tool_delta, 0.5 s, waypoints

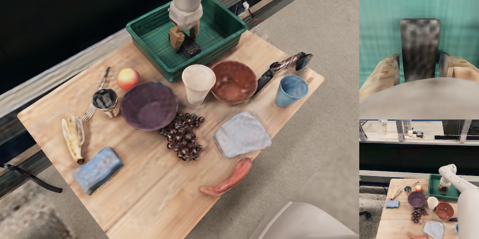R 20 594 602, 0 100 0, -79 0 -61, 59. Camera 616, 0 89 45, 100 0 0

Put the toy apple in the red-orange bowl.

R499502480500501501501
